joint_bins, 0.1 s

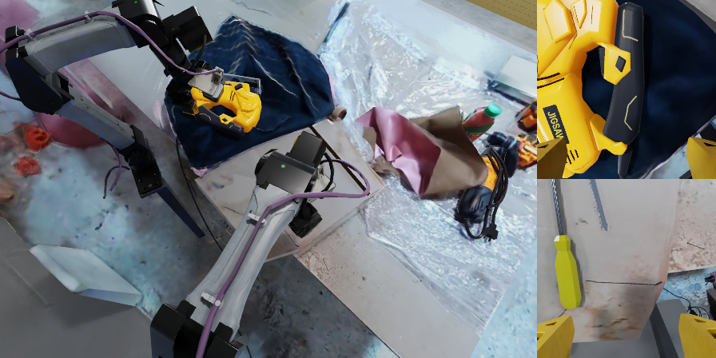R joints 35 104 100 -76 5 23, 313 -106 191, 20 3 -98, 21 -98 1, 63. L joints -4 74 77 -79 2 48, 244 290 221, 24 -4 -97, -77 -62 -17, 72. Camera 164 -263 776, 21 40 -89, 89 -46 0

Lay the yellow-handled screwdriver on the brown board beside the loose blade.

128 128 128 129 128 128 177 128 128 128 128 128 128 199
